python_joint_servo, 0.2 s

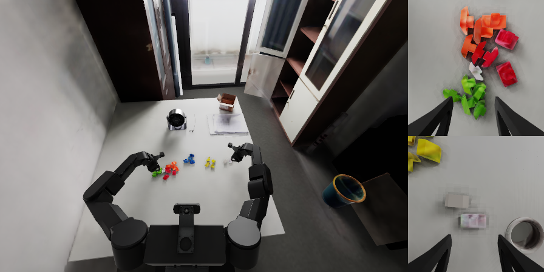R joints -58 26 30 -33 -30 68 57, 592 -290 67, 20 35 -92, 87 -50 -1, 53. L joints 57 -46 -65 73 64 -37 -62, 504 253 87, 16 -30 -94, -88 -48 0, 49. Camera -98 -53 1158, 63 -1 -77, -1 -100 1
right.servo_j([-1.011, 0.461, 0.521, -0.572, -0.530, 1.180, 0.992])
right.gripper.move(0.053)
left.servo_j([0.991, -0.804, -1.132, 1.282, 1.108, -0.651, -1.080])
left.gripper.move(0.049)

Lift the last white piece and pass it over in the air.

right.gripper.move(0.054)
left.servo_j([0.976, -0.766, -1.142, 1.234, 1.059, -0.667, -1.033])
left.gripper.move(0.034)
